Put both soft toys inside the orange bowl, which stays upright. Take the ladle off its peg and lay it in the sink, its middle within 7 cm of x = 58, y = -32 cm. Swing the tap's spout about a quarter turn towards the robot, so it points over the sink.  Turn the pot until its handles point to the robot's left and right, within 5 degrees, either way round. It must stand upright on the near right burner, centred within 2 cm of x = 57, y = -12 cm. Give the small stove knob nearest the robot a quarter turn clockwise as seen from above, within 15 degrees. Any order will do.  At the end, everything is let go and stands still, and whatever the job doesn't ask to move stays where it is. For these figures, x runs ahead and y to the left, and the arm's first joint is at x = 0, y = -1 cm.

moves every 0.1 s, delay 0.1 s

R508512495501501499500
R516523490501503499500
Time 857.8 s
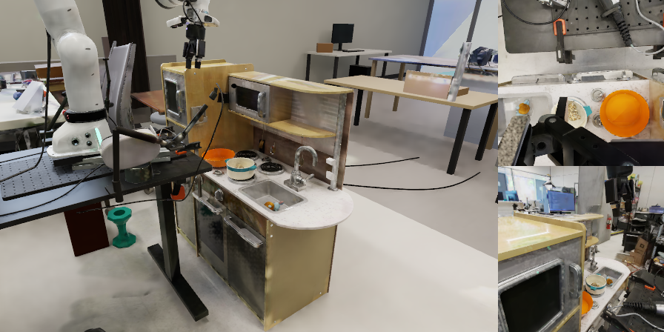C523 R439545596487597479446511584088e355439545

R519527488501503499500
R524533485501504498500
R527536484502504498500
R529539482502504497500
R523530485501503498500
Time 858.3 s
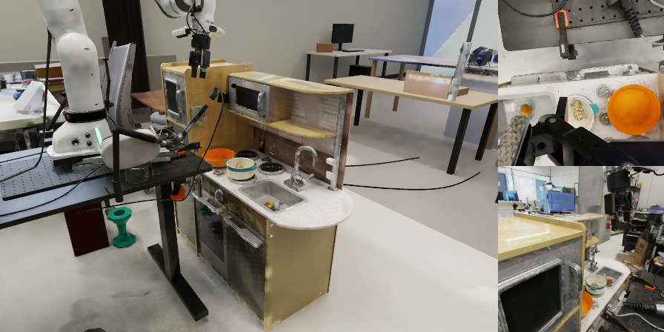C523 R445555592487597482451510587088e360440547

R524530485501503498494
R525531485502503497494
R529535484502503497495
R523528485501502497500
R523530485501502498500
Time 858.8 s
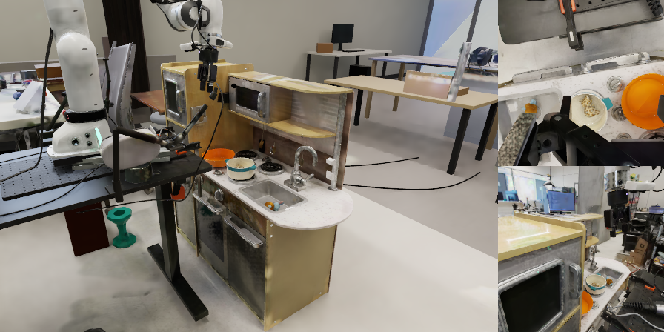C523 R453567587488598485457509590081e368441550

R525531485502502497500
R528535483502503497500
R524528485501502498500
R524531484501502498500
R527532485501502498500
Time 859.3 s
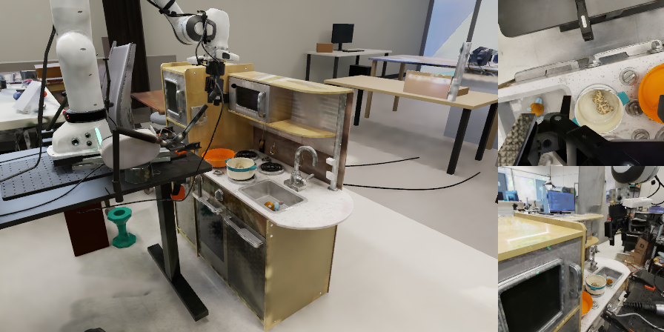C523 R460578582490599487462508592081e377444553

R532535485502502497500
R527528487501502498500
R529530487501502498495
R530531487501503498495
R533535486502503497500
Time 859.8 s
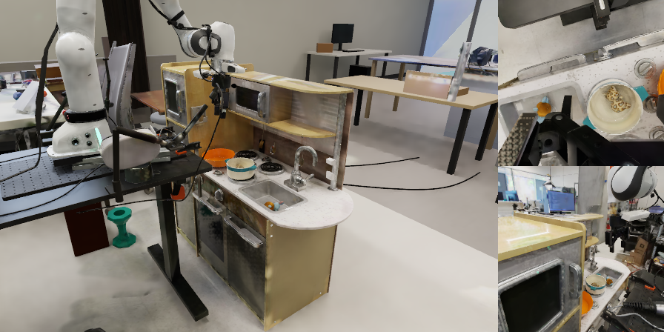C523 R467589577491599488466508594078e387448555

R528529489501503498500
R529531488501503498500
R530533489501504497500
R533536487502504497500
R528530489502504498500
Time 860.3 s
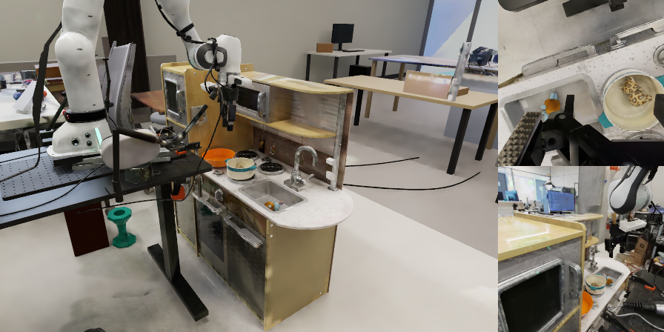C523 R475601572494599489471509595076e397454558

R529532488501504498500
R531533488501504497500
R534537487501505496500
R528530490501504497500
R529533488500505497500
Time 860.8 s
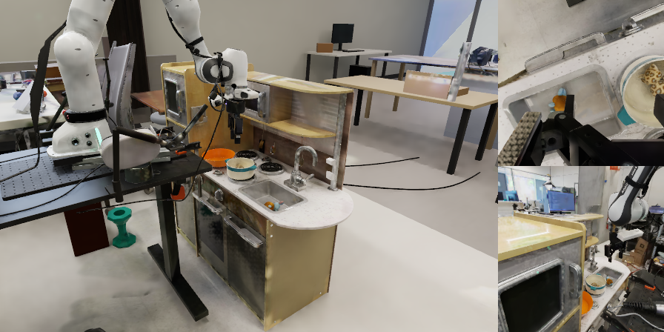C523 R483612567496599490477509597076e407462559

R530534488500505497500
R534537486500506496500
R529531489500506496500
R529533488500507496500
R531535488499507496500
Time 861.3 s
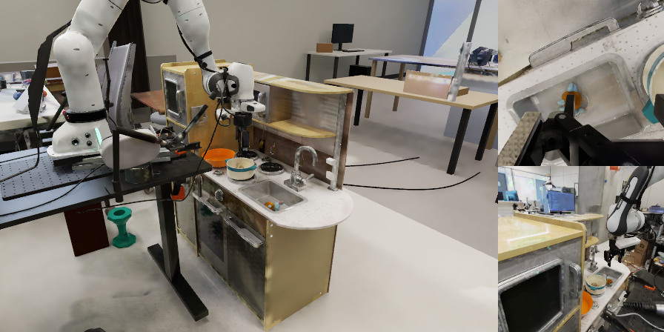C523 R490623562499599490481510598076e416471560

R534538486499508496500
R529531489499507496500
R530534488500507496500
R531536487500507496500
R534539486499508495500
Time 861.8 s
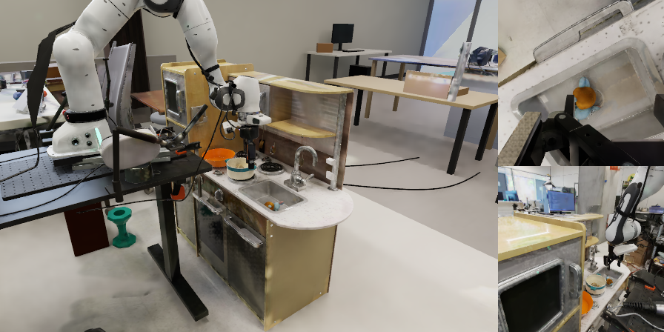C523 R497635558501599488488512599076e423482561

R529532488499506496500
R529533488499506496500
R529532490500506496500
R529530489500507495500
R528528489500506496500
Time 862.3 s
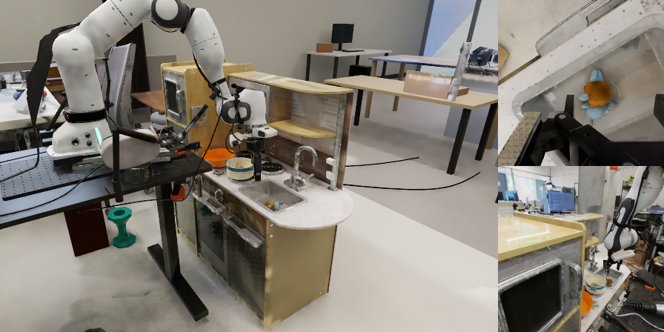C523 R505646553503599487495513599076e428493560

R524524491500505496500
R522520493500505497500
R519517494500504497500
R517514495500504497500
R515512495500504497500
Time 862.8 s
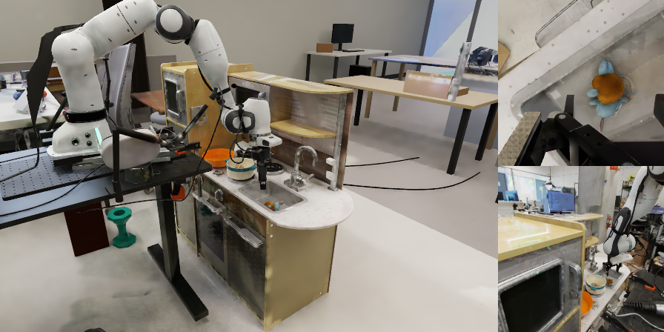C523 R510653550505599486499514599076e431502560

R514511495500504497500
R514510495500503498500
R513510496500503498500
R511508496500503498500
R509506497500503498500
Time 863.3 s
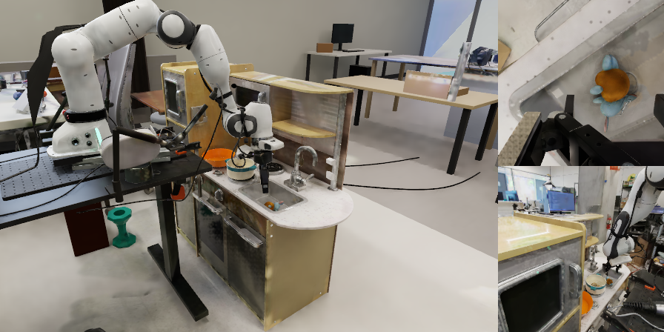C523 R512656549506599485501515599076e432506560

R508504498
R507502498
R507501498
R506501498
R505502499
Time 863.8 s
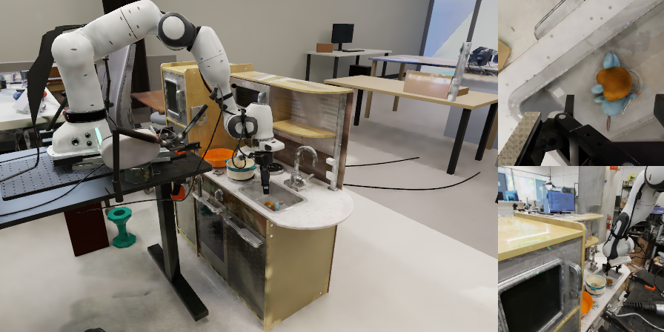C523 R513657549507599485503515599076e432508559

R504502499
R502502500
hold
hold
hold
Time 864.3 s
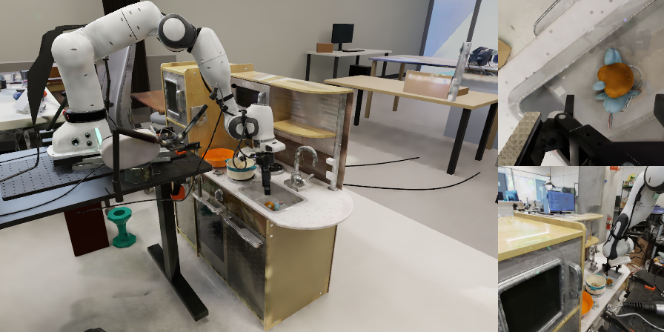C523 R514657549507599485504514599076e432509559

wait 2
R502513502
R505526503499499499500
R505527503
R505532502
R506531501
R507528500
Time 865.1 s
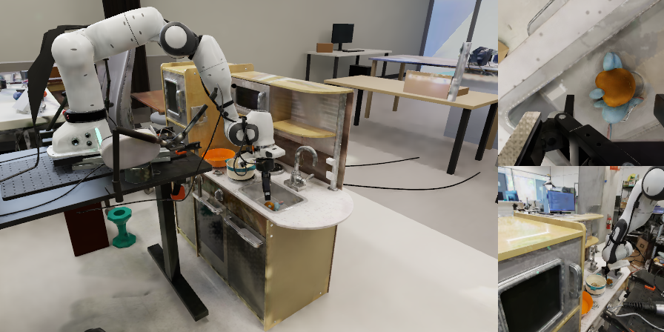C523 R515665549508599485504515599076e433515560

R508524499
R507517499
R506514498
R505511498
R504511497
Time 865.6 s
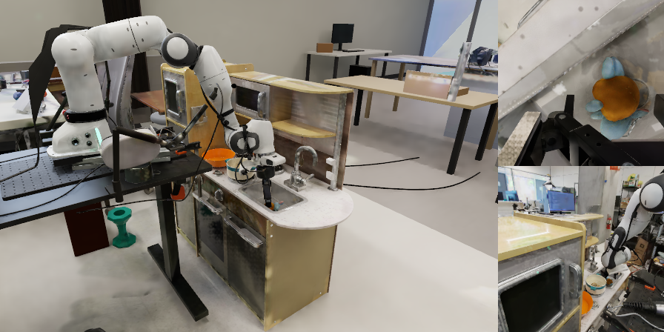C523 R516672549509598484503515599076e433523559

R503511497
R503511497
R503512497
R502509498
R502506499
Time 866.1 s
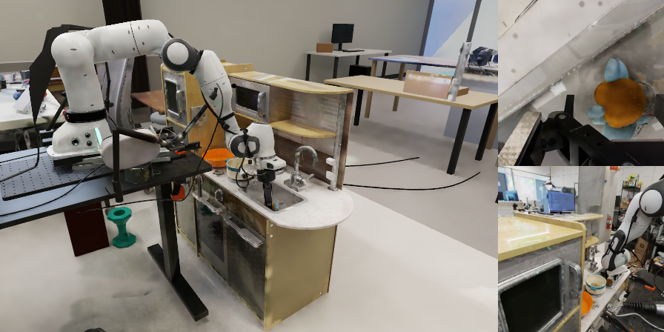C523 R517675548509598484503515599076e433527559

R501503499
hold
hold
hold
hold
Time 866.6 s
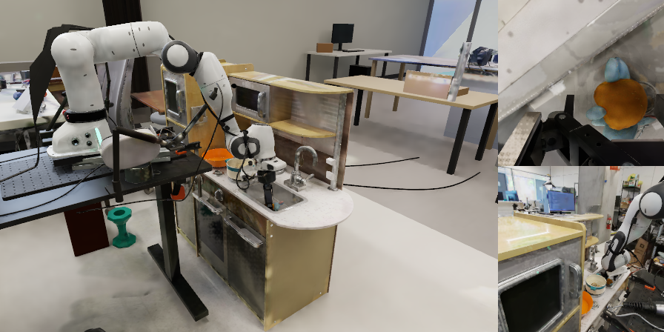C523 R517676548510598484503515599076e433529559

hold
hold
hold
R499500502
hold
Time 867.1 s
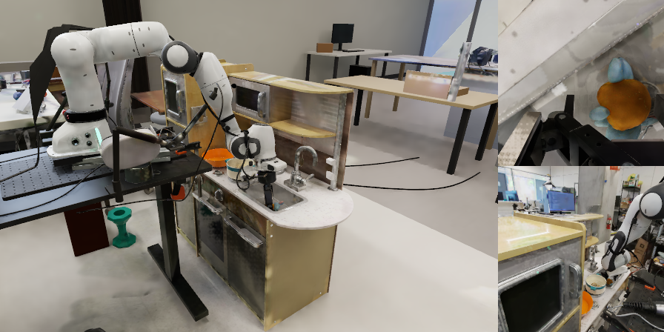C523 R517676548509598484503516599076e433529558

hold
hold
hold
hold
hold
R500499500500499500483
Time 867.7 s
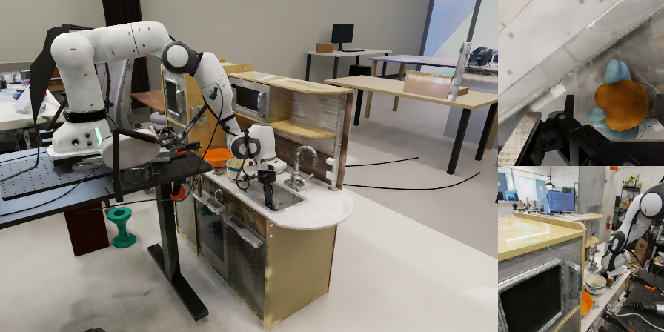C523 R517677548509598485504515599076e433529558

R500499500500499500483
R500499500500499500471
R500499500500499500481
R500498500500499500471
R500498500500499500477
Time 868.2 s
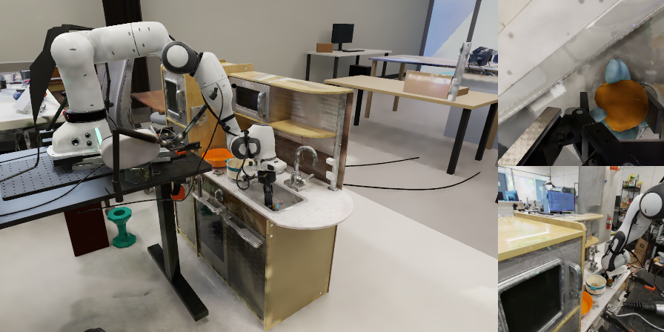C523 R517677548509598485504515599050e433529558

R500498500500499500467
R500498500500499500468
R500498500500499500460
R500497500500499500460
R500497500500499500460
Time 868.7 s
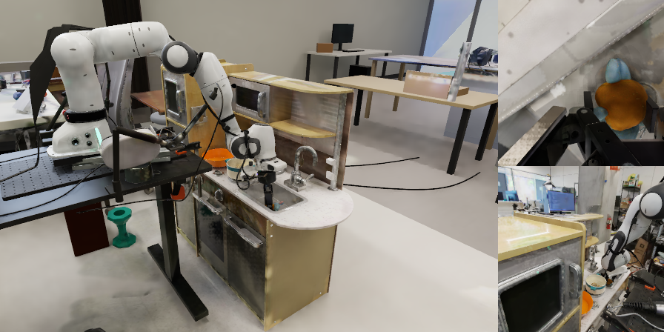C523 R517677548509598485503515599046e433529558

R499497500
R498480501
R497462502
R495441504
R492425505
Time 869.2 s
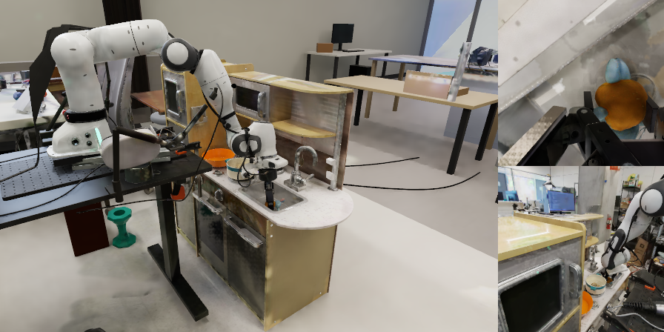C523 R519672548509598485503515599046e433524558

R486416507
R480413508
R463425519505497506490
R448438528509493509490
R441457532513491511490
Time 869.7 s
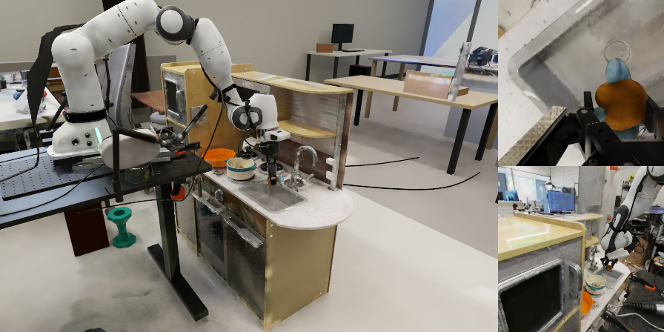C523 R519645553510599488500512599046e431501558

R440471531514491511490
R445480527514492510490
R449486526514492509490
R452488528514493509490
R453488530513493509490
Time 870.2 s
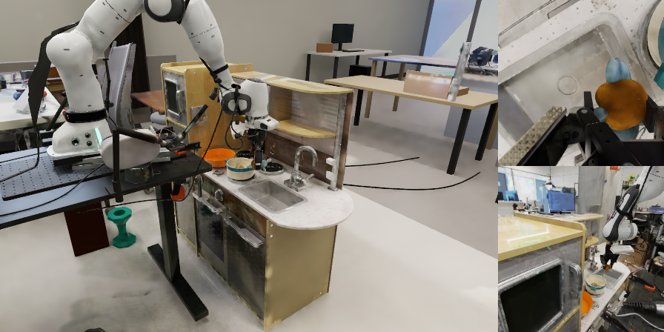C523 R502636566500600506487494599046e426485550

R465491521509496507490
R467492523508496506490
R466494526508496506490
R463495532509496507490
R469496524507498506490
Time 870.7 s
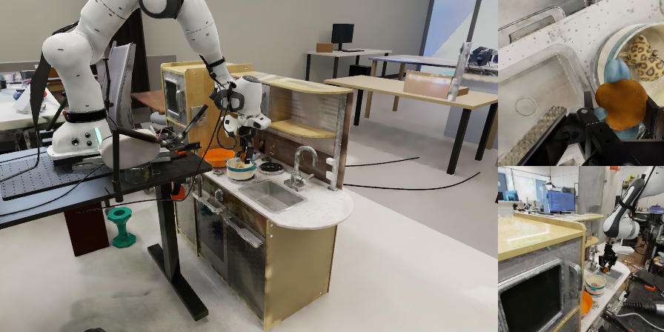C523 R491633577492598518478480596046e424481545

R470498525506498506490
R470499527505498506490
R467501533505498507490
R473501526504499506490
R474503527503499506490
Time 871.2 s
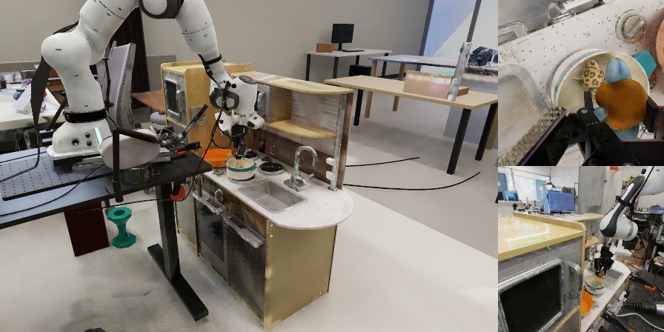C523 R482632590485595525474471592046e424480544

R475506529502500505490
R473508534502500506490
R477509528502500505490
R478512531501501505490
R478514533500501505490
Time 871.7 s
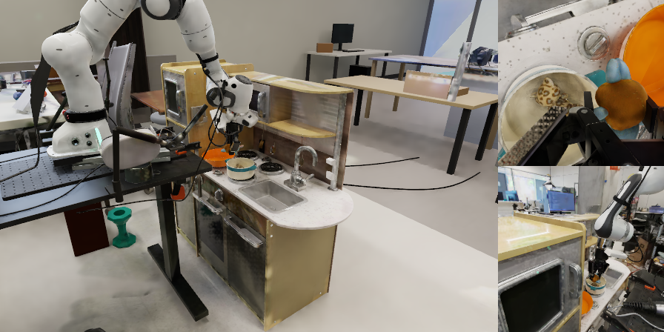C523 R474632602479594529471466589046e424480547

R476516538500502505490
R481515531500503504490
R483515532499504504490
R487515531499504504490
R489516530499505504490
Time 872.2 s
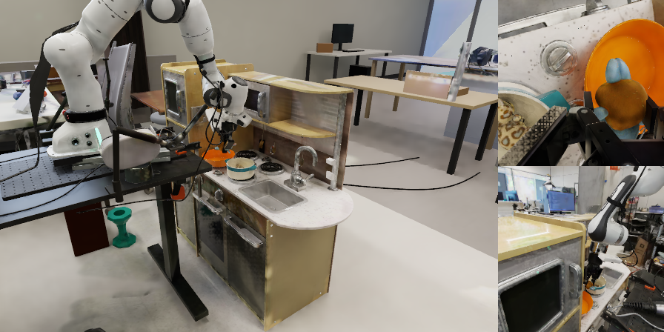C523 R465634614475592529468464587046e425482552

R491516529499505503490
R493515525499505503490
R495514521499505503490
R497514517499505502490
R498513514499506502490
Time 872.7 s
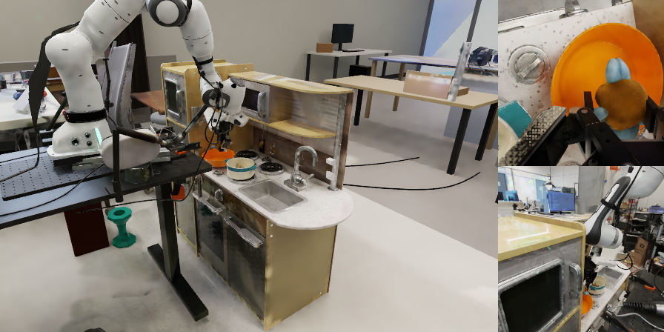C523 R461636623472591529467462587046e425485556

R498513512499506502490
R498512512499506502490
R499512512498506502490
R499512513498506502490
R500512510498506502490
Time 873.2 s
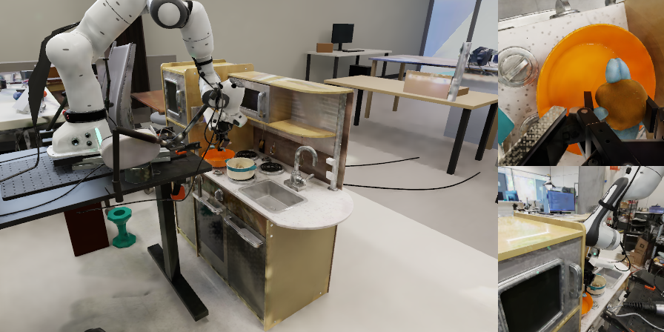C523 R459636626471591530467462586046e425486557

R500512507498506502490
R501511504498506502490
R502511503498506502490
R502511503498506502490
R502510502498506502490
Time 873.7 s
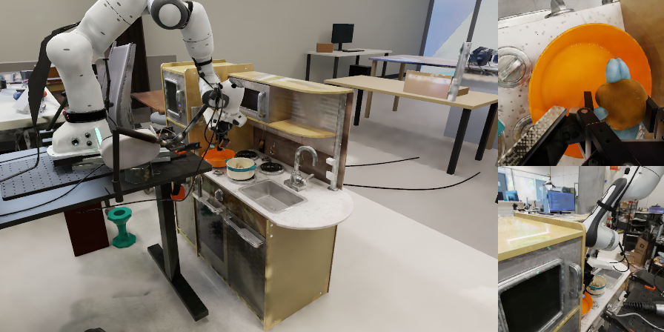C523 R459637628471591530468461586046e426487559

R502510502498504501490
R502508501498503500490
R502505500
R502501500
hold
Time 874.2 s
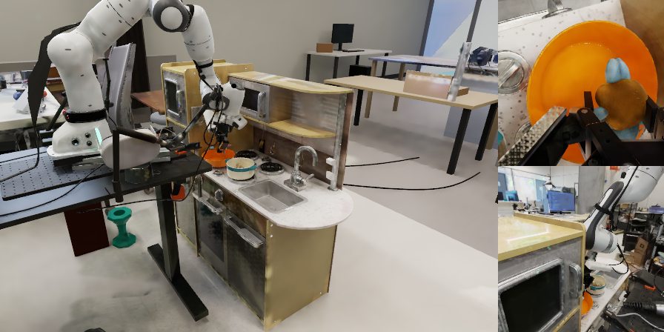C523 R459640628471591529472463589046e426489560

R501498499
R500498498
R499499498
R499499498
R498499498
R498498498
R498498499
R498498499
R498498499
R498498499
R498498499
R499498499
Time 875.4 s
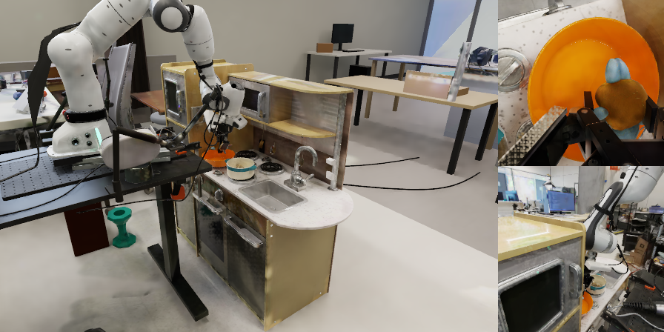C523 R459640628471591529473463589045e426489561

R499498499
R500498499
hold
hold
hold
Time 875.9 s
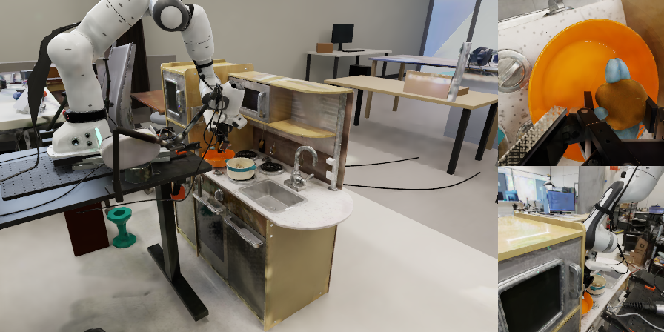C523 R459639628472591529472463589045e426488561

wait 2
R496511504
R493519508
R492522509
R492527511
R494528512
R496526512
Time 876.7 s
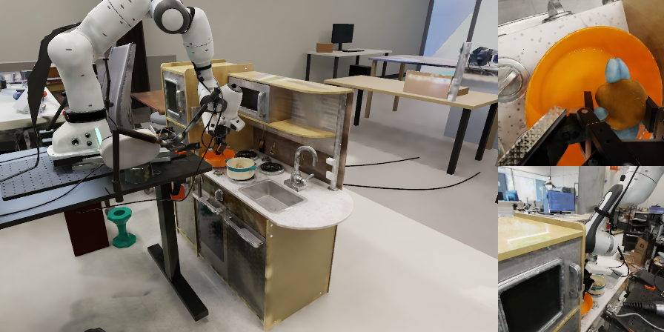C523 R456643629471591529473463589045e427490561

R499524511
R503519510
R504518509
R505518509
R504519509
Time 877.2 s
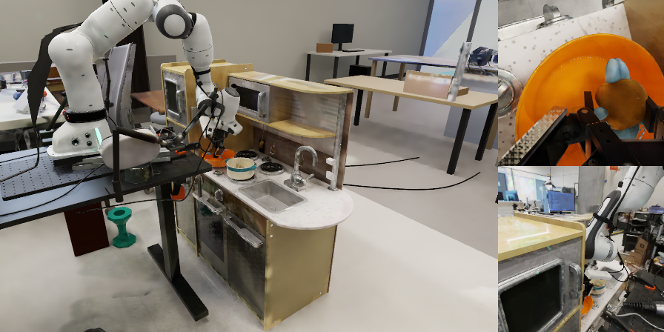C523 R454647630471591529473463589045e428494563

R503520509
R503520509
R504518508
R505515507
R506513506
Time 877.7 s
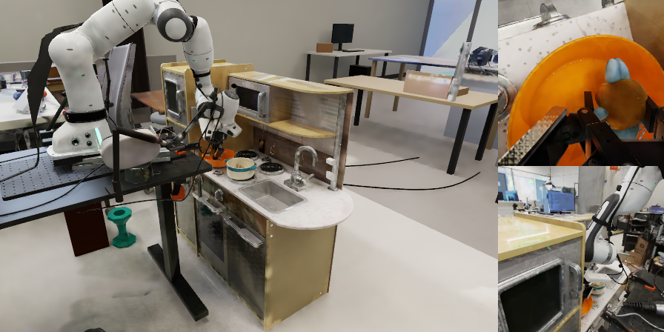C523 R453650631471591530473462589045e428496564

R507512505
R506511505
R506511505
R504511504
R503509503
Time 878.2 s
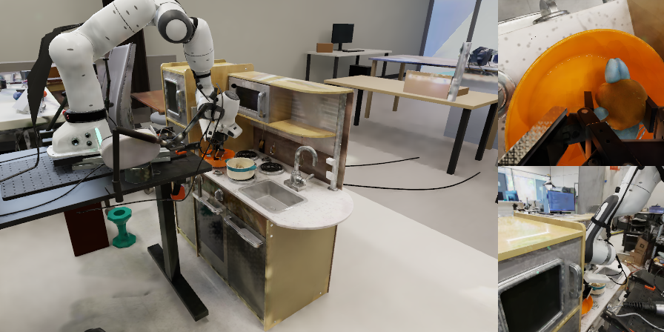C523 R454651632471591530473463589045e428497564

R501506502
R501504500
R501503499
R500503498
R500503498
